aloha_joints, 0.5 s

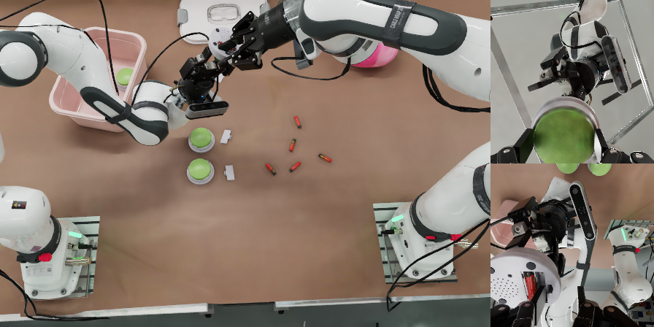R joints 37 -20 14 -132 66 141 97, 304 2 452, -1 81 -58, -100 -1 0, 36. L joints -4 45 -39 -124 -121 62 -70, 348 9 416, 2 -49 87, 37 -81 -46, 67. Camera -272 -23 1195, 39 -1 -92, -5 -100 -1
[-0.069, 0.789, -0.688, -2.172, -2.115, 1.074, -1.217, 0.79, 0.645, -0.341, 0.238, -2.295, 1.148, 2.468, 1.689, 0.43]

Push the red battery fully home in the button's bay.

[-0.079, 0.790, -0.682, -2.168, -2.109, 1.083, -1.208, 0.33, 0.623, -0.366, 0.224, -2.285, 1.112, 2.425, 1.722, 0.42]
